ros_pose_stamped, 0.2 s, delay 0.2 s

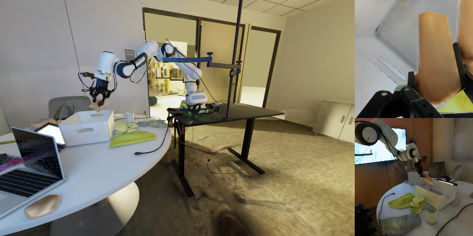R 796 183 287, 34 -4 -94, -72 -66 -23, 57. Camera 519 1218 445, -28 -91 -30, -96 29 0
pose: {position: {x: 0.7956, y: 0.1832, z: 0.2868}, orientation: {x: -0.896, y: 0.409, z: -0.165, w: 0.054}}
gripper: {position: 0.0572}

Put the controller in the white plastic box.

pose: {position: {x: 0.8624, y: 0.1853, z: 0.2743}, orientation: {x: -0.924, y: 0.287, z: -0.250, w: 0.042}}
gripper: {position: 0.0171}
